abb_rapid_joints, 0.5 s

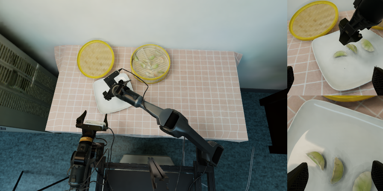R joints 60 145 -136 -10 53 22, 336 228 82, 37 39 -84, 68 -73 -4, 80. L joints -4 -1 0 2 26 5, 172 290 138, 92 -2 -38, -8 -99 -15, 99. Camera 26 34 917, 32 1 -95, 4 -100 0
T_ROB_R: MoveAbsJ [60.4,145.0,-135.7,-10.3,53.2,21.9], vmax, fine, tool0;
T_ROB_R: g_MoveTo 80.1;
T_ROB_L: MoveAbsJ [-3.9,-0.6,0.3,1.9,25.9,4.7], vmax, fine, tool0;
T_ROB_L: g_MoveTo 99.4;

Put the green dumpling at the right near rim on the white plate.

T_ROB_R: MoveAbsJ [58.6,125.4,-117.7,-3.9,57.9,11.6], vmax, fine, tool0;
T_ROB_R: g_MoveTo 99.0;
